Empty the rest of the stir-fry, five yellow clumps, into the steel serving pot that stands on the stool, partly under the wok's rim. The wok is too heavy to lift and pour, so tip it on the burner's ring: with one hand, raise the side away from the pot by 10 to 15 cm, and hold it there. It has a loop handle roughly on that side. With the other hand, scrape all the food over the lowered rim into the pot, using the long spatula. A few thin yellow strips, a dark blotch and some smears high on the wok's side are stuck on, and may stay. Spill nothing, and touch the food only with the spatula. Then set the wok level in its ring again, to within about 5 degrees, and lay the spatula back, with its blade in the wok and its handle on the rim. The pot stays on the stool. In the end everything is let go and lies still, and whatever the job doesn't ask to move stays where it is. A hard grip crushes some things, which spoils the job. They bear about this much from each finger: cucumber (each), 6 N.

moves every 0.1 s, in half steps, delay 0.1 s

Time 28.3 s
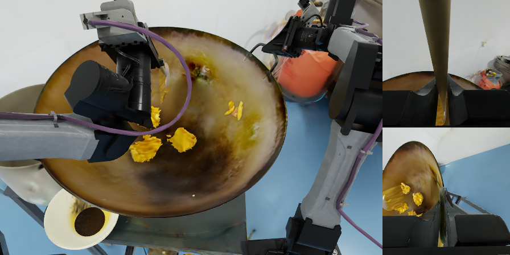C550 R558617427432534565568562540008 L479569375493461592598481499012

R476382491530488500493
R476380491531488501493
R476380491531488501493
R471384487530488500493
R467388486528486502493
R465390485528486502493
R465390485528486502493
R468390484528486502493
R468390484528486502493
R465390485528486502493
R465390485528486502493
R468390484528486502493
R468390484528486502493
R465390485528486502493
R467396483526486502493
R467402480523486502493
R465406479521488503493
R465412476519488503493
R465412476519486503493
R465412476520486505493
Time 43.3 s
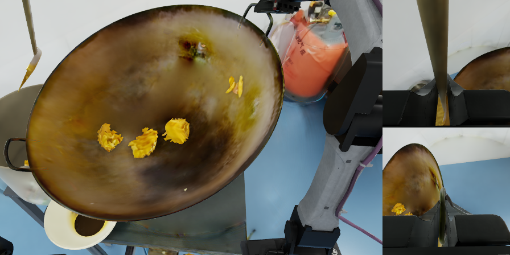C550 R544583420443541571582536545008 L423551397487509599597524511012

R483516495494494503493 L493498499
R484516494494494503493 L494502500
R484516494494494503493 L497502500
R483516495494494503493
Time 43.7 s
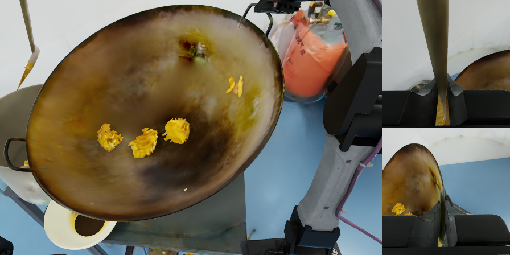C550 R544583420443541571582536545008 L422550397484508598596523513012

R483516495494494503493
R484516494494494503493
R484516494494494503493
R484516494494494503493
R484516494494494503493
R484516494494494503493
R483516495494494503493
R483516495494494503493
R484516494494494503493
R484516494494494503493 L526504486499508499490
R483516495494494503493 L552504469496514496490
R484516494494494503493 L547504470496512496490
R484516494494494503493 L555502458497518492490
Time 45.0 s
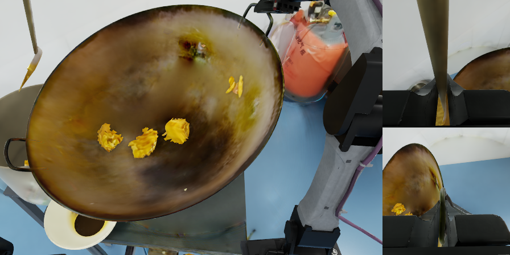C550 R544583420443541571582536545008 L425552396487510599596524510012

R484516494494494503493 L557496447500520489490
R483516495494494503493 L557498444498522487490
R483516495494494503493 L565502441497528486490
R484516494494494503493 L570512442494534486490
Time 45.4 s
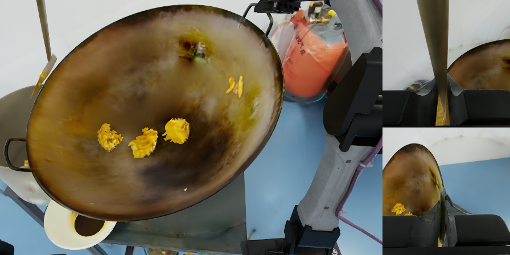C550 R544583420443541571582535545008 L434551390497511599598522501012

R484516494494494503493 L567518448492534488490
R484516494494494503493 L573520447491538486490
R484516494494494503493 L577524443488542484490
R484516494494494503493 L566520449489536485490
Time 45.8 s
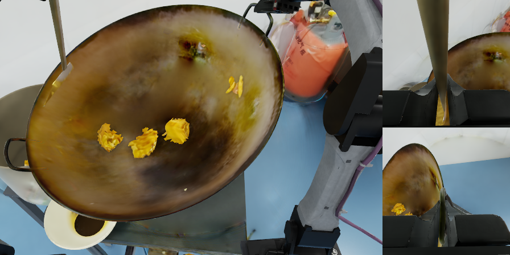C550 R544583420443541571582535545008 L444553383513514598597517485012

R484516494494494503493 L570522447491540483490
R484516494493494505493 L574524443489546482490
R484516494494494503493 L560520452491538486490
R483516495494494503493 L566520449491542483490
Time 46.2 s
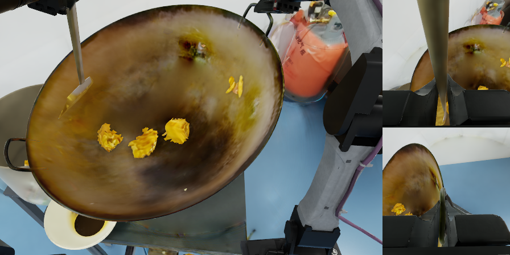C550 R544583420443541571582535545008 L453557377531518593594511467012

R483516495494494503493 L573526444489546482490
R484516494493494505493 L559520451492538485490
R484516494494494503493 L566524446491540483490
R483516495494494503493 L571528443491544483490
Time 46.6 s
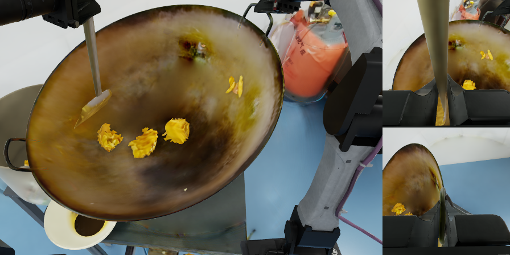C550 R544583420443541571582535545008 L461561372547519586587504451012

R483516495493494505493 L560526446491538486490
R484516494493494505493 L563532446488540486490
R484516494494494503493 L565538443489540485490
R483516495494494503493 L563534443491538486490
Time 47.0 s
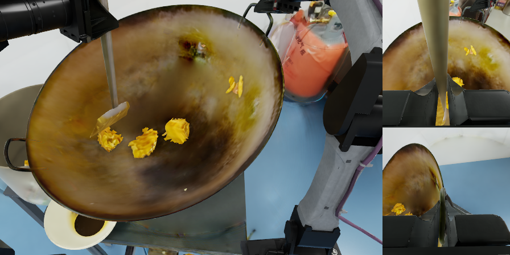C550 R544583420443541571582535545008 L470566367562519576578498437012

R484516494493494505493 L564544439490536488490
R484516494494494503493 L564546439490534488490
R483516495494494503493 L556544442488530489490
R483516495494494503493 L550550443490524491490
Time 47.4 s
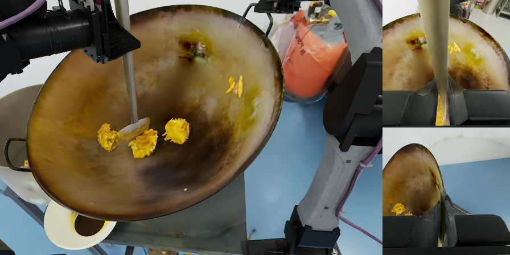C550 R544583420443541571582535545008 L480573361574518565567492426012

R484516494493494505493 L547554443491518492490
R484516494493494505493 L533540452493514493490
R483516495494494503493 L520538461493508496490
R484516494494494503493 L511534467497502494490
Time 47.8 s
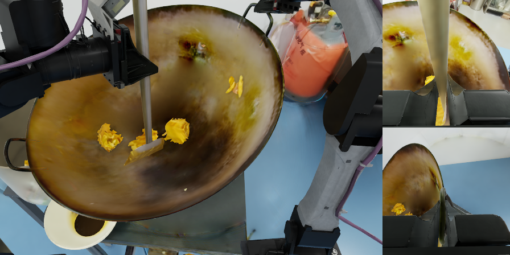C550 R544583420443541571582535545008 L487581355580518557560489420012

R484516494493494505493 L512534473500496500490
R484516494493494505493 L508532486503490506490
R483516495494494503493 L504526504510480512490
R484516494494494503493 L501528517515474516490
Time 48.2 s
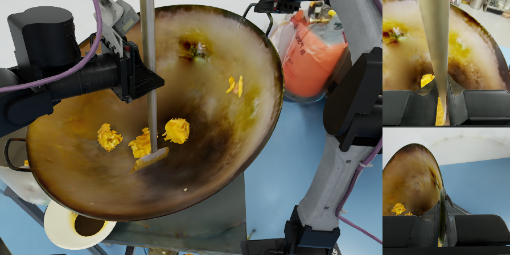C550 R544583420443541571582535545008 L490586352579518558560490421012

R484516494493494505493 L498538528519468523490
R484516494493494505493 L495552538521464530490
R483516495494494503493 L489560542523462534490
R483516495494494503493 L483558542527464536490
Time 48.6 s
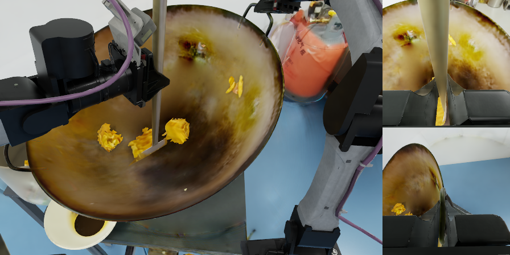C550 R544583420443541571582535545008 L493590356569518570570504429012

R484516494493494505493 L474550544530466536490
R484516494493494505493 L466546543530468538490
R484516494494494503493 L464544540531470540490
R483516495494494503493 L462544538532472543490
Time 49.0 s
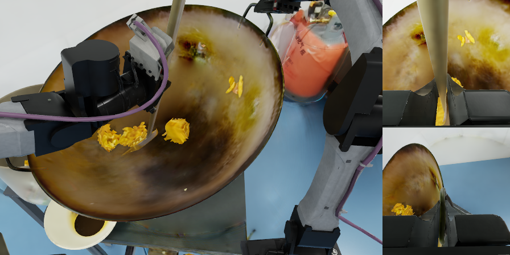C550 R544583420443541571582535545008 L492596363556515581578524442012

R483516495493494505493 L459544536529472545490
R484516494493494505493 L456544536528472547490
R483516495494494503493 L452540535528472547490
R484516494494494503493 L450536533528474550490
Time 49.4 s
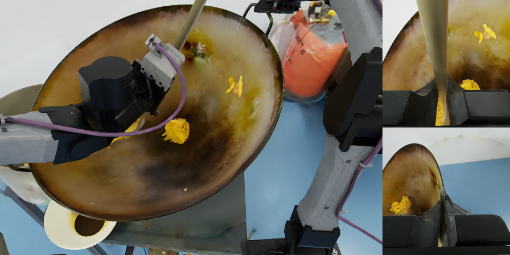C550 R544583420443541571582535546008 L490601368546509589579542455012

R484516494493494505493 L448532531526474551490
R484516494493494505493 L443530532525474553490
R483516495493494505493 L436524531522474553490
R483516495494494503493 L431520531521474551490
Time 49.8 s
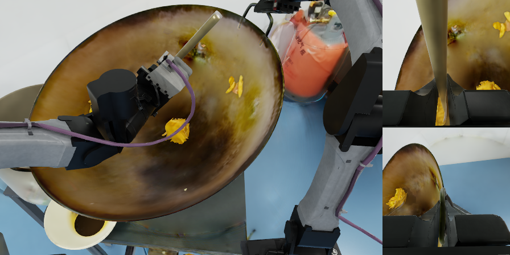C550 R544583420443541571582535546008 L486604373536503593574559469012

R484516494494494503493 L425506532519474544490
R484516494493494505493 L423496530517474543490
R484516494493494505493 L426486524514476538490
R484516494494494503493 L431482519511480535490
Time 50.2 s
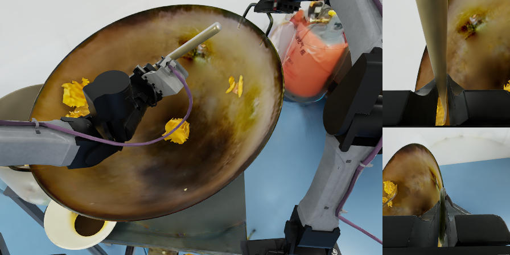C550 R544583420443541571582535546008 L478603379526497597567573484012

R483516495493494505493 L437474513508482529490
R484516494493494505493 L441464508508486524490
R484516494494494503493 L438436508505486507490
R483516495493494505493 L433410511504488490490
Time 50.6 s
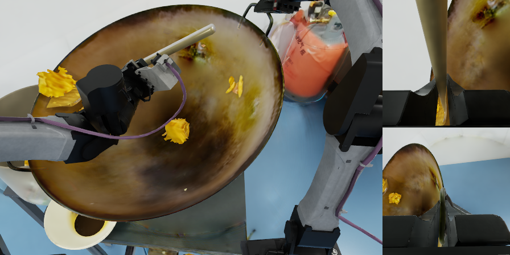C550 R544583420443541571582535546008 L469602383518498598558581491012

R484516494493494505493 L422376523504484469490
R484516494493494505493 L405352535507480454490
R484516494493494505493 L426380524507484463490
R484516494493494505493 L422388520507484460490
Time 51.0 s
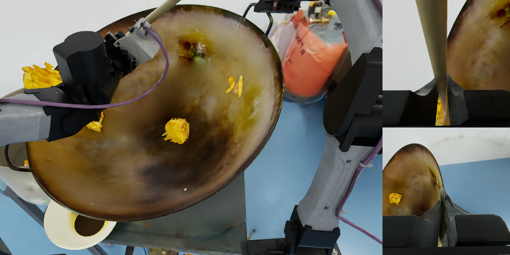C550 R544583420443540571582535546008 L459590387510500600567574493012

R484516494493494505493 L419394523502486459490
R484516494492494503493 L406378531502486448490
R484516494493494505493 L402358530507486439490
R484516494494494503493 L403354525510488436490
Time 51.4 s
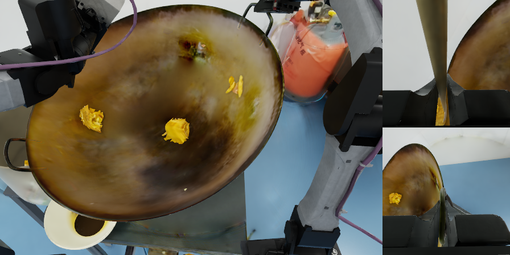C550 R544583420443540571582535546008 L443579394496505600579561500012

R484518494493494505493 L406366525509490437490
R484518494493494505493 L418378525506492440490
R484518494492494503493 L432390530503494446490
R484518494492494503493 L470430521504502460490
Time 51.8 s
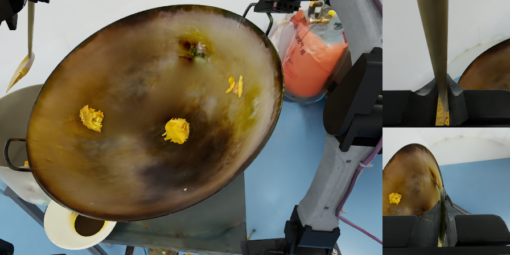C550 R544583420443540571582535546008 L424556399485507599592538511012

R484516494493494505493 L498462511506506473490
R484516494494494503493 L514488502504508484490
R484516494493494505493 L513496501501508490490
R484518494492494503493 L510496501501506493490
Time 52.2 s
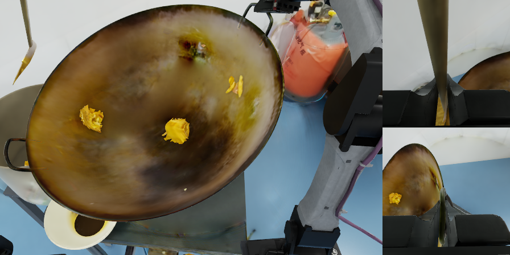C550 R544583420443540571582535546008 L421550401485507599595527513012

R484518494493494505493 L507494498501504496490
R484516494493494505493 L504492498
R484518494493494505493 L501492499
R484518494492494503493 L501494499
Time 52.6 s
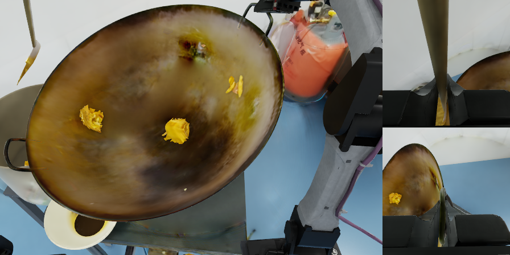C550 R544583420443540571582535546008 L422550401487507599596525511012

R484518494492494503493
R486516495494494503493
R484516494494494503493
R484516494493494505493 L518498489500504494490
R484516494493494505493 L535496480500508492490
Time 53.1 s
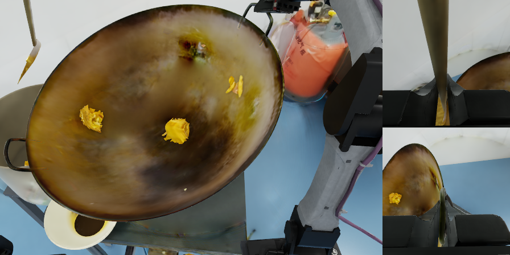C550 R544583420443540571582535546008 L422550401487507599596524511012

R484516494493494505493 L554490465499516483490
R484516494493494505493 L569482452502522474490
R484516494493494505493 L567474442503528467490
R484516494493494505493 L558466434505532459490
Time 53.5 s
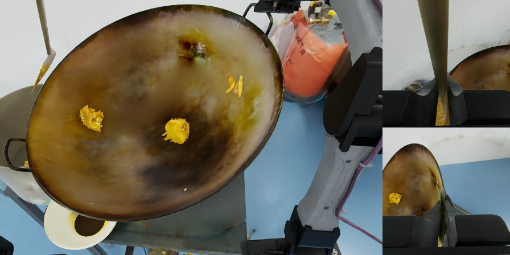C550 R544583420443540571582535546008 L430552398495512599598518503012

R484516494493494505493 L548474436504534457490
R484516494493494505493 L547494443501536457490
R484516494493494505493 L546522458495540458490
R484518494493494505493 L541536470493540461490
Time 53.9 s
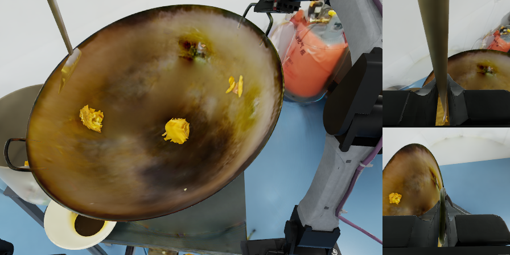C550 R544583420443540571582535546008 L437546388513507599599497487012

R484516494493494505493 L539544476491540459490
R484518494493494505493 L540542474491542459490
R484516494493494505493 L540544471493542458490
R484516494493494505493 L540548471494544459490
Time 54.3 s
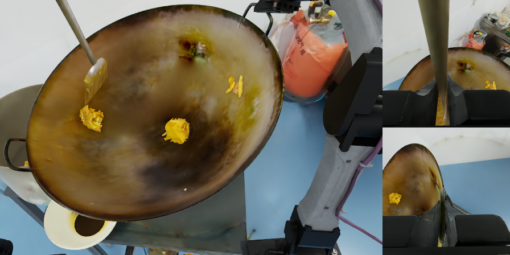C550 R544583420443540571582535546008 L441551387531504595593477470012

R486518495493494505493 L544556473491544459490
R486516495493494505493 L547566475490544461490
R484518494493494505493 L551574477487544461490
R484516494493494505493 L553580478487542461490
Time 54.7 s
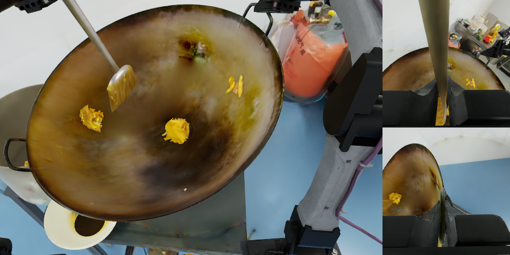C550 R544583420443540571582535546008 L446557386549495587579460453012

R484516494493494505493 L553584481484540464490
R484518494493494505493 L555592488482536467490
R484516494493494505493 L538582494479524478490
R484518494493494505493 L538582494478520483490
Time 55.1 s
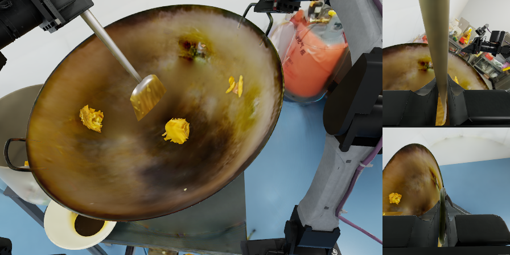C550 R544583420443540571582535546008 L453565384563484576560448440012

R484516494493494505493 L538566491485516484490
R484518494493494505493 L539562490489516485490
R484518494493494505493 L528558493485512489490
R486518495492494503493 L524558495486508492490
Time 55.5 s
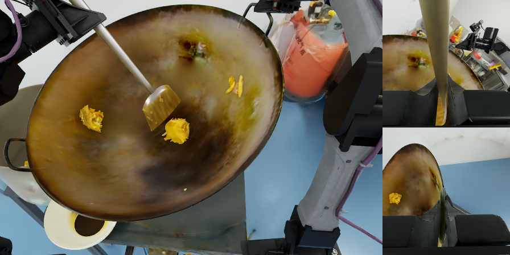C550 R544583420443540571582535546008 L457571384567481571551442436012

R484518494493494505493 L522548493490506493490
R486516495494494503493 L522546493491506495490
R484516494493494505493 L520546496488504495490
R484518494493494505493 L517546496490504496490
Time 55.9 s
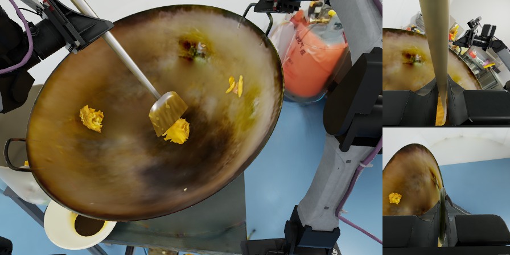C550 R544583420443540571582535546008 L460575384569480569546439436012

R484518494493494505493 L515544495491504495490
R484518494493494505493 L515544495491504495490
R484518494493494505493 L515544495490504496490
R484518494493494505493 L513540495490502499490
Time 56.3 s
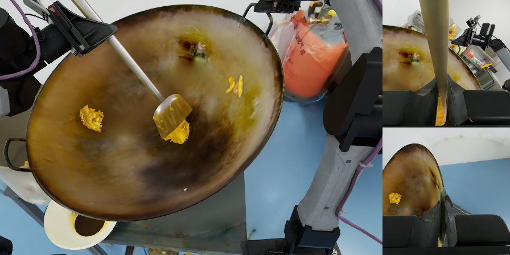C550 R544583420443540571582535546008 L462577384570478568543438435012

R484518494493494505493 L508534494490500499490
R484518494493494505493 L505528494493500499490
R484518494493494505493 L504528493493500499490
R484518494492494503493 L503528494493500499490
R484518494492494503493 L504528493493500499490
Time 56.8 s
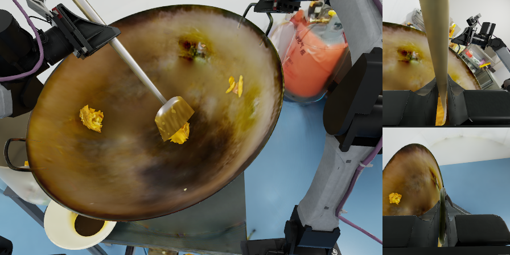C550 R544583420443540571582535546008 L463578384571479567542437435012

R486516495493494505493 L504522496
R486516495494494503493 L501510499
R484518494493494505493
R486518495493494505493
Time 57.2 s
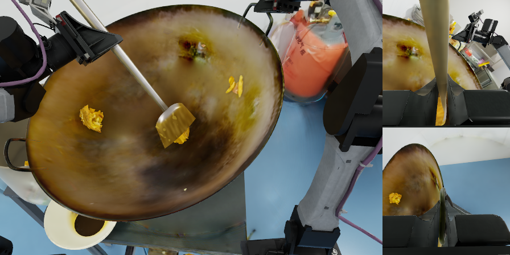C550 R544583420443540571582535546008 L464581383571481567542435437012

R484518494493494505493
R486518495493494505493
R484518494493494505493
R484518494492494503493
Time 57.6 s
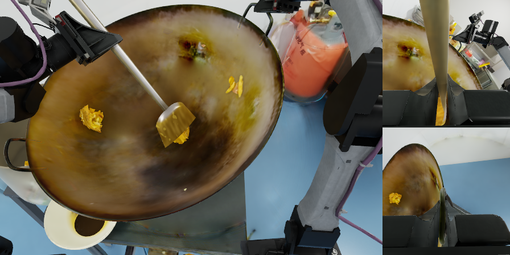C550 R544583420443540571582535546008 L463581383571480568542435437012

R484518494493494505493 L518512495
R486516495493494505493 L536524490
R484518494492494503493 L550542486499502501490
R486518495493494505493 L548554489
R486516495494494503493 L532554497
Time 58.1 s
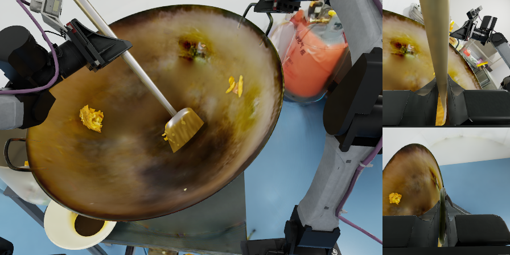C550 R544583420443540571582535546008 L470585380572479566540434436012

R484518494493494505493 L520544502500494506490
R484518494493494505493 L502526507503488511490
R486518495492494503493 L492512509506484517490
R484518494492494503493 L483504509511480524490
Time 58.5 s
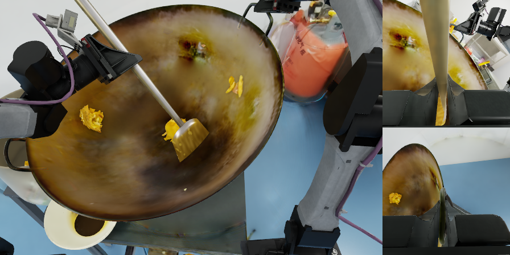C550 R544583420443540571582535546008 L473592380571483568543434439012

R486516495493494505493 L479498508515478530490
R486516495493494505493 L473494508521476539490
R486516495493494505493 L469490513523476543490
R484516494493494505493 L468486514526474546490
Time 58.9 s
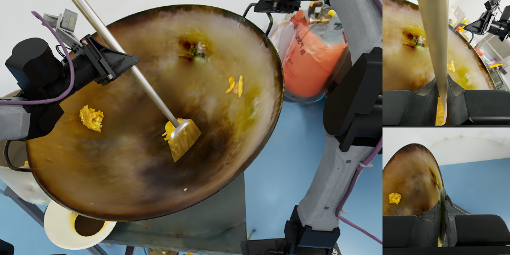C550 R544583420443540571582535546008 L471593380566490575554437444012

R484516494493494505493 L465482517530474550490
R484516494493494505493 L463482520533472552490
R484516494493494505493 L456484525534470555490
R484516494493494505493 L454484526532466557490
